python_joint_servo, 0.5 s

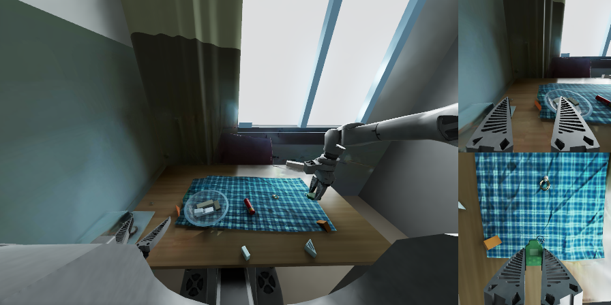R joints 26 -61 -139 -77 24 -11 62, 268 -457 63, 0 0 -100, 100 -8 0, 40. L joints 165 -6 -14 -148 -11 -8 -13, 58 291 165, 97 0 -24, 0 -100 0, 118. Base. Camera -243 25 586, 89 -3 -45, -3 -100 1
right.servo_j([0.461, -1.057, -2.423, -1.348, 0.423, -0.193, 1.088])
right.gripper.move(0.040)
left.servo_j([2.886, -0.105, -0.238, -2.591, -0.184, -0.148, -0.219])
left.gripper.move(0.118)
base.move(0.000, 0.000, 0.000)

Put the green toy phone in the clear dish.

right.servo_j([0.461, -1.056, -2.425, -1.348, 0.417, -0.198, 1.090])
right.gripper.move(0.036)
